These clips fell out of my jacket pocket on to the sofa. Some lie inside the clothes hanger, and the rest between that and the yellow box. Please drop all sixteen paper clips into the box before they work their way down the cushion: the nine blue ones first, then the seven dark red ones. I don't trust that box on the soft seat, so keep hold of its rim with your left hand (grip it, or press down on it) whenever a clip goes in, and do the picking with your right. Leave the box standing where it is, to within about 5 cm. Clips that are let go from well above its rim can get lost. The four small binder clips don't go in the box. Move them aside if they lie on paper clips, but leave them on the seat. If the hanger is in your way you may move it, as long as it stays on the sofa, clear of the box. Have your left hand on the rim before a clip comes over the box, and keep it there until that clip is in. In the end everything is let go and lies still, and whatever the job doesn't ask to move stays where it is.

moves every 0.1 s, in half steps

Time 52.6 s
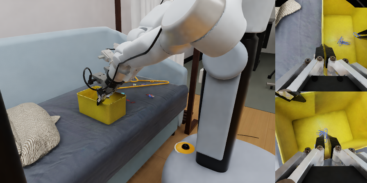C524 R465604466454586479440488579008e559491533 L457602447454581537562500579003e529510343

R499500498500500500514
R500500500500500500505
hold
hold
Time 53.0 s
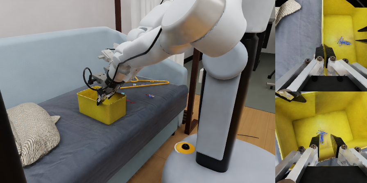C524 R465604466454586478440488579023e559490533 L457602447454581537562500579003e529510343

R501488502
R505474504501502497500
R517446517502508492500
R524424527502512489500
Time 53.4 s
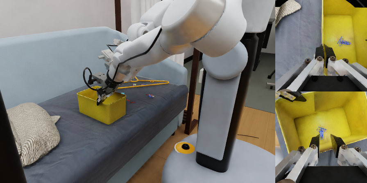C524 R468600468457588481442489581023e559488535 L457602447454581537562500579003e529510343

R539444560502510489500
R553478590502508489500
R568510611504514485500e537458557
R571522606505516482500e530458547
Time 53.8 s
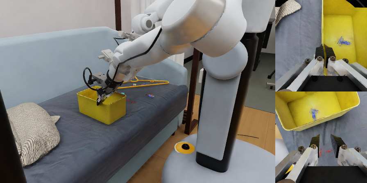C524 R478594483464592485449494586023e566481546 L457602447454581537562500579003e529510343

R570526605506514484500
R573528608506514484500
R574530607503514483500
R574528602503512483500e530466533
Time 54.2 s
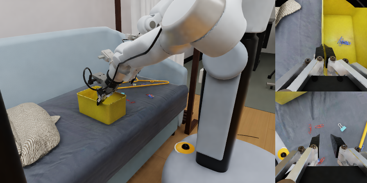C524 R494600506475597492457497590023e574476555 L457602447454581537562500579003e529510343

R573528605503514483500e525462529
R570526607506514484500
R572528611506514484500
R574530607504514485500
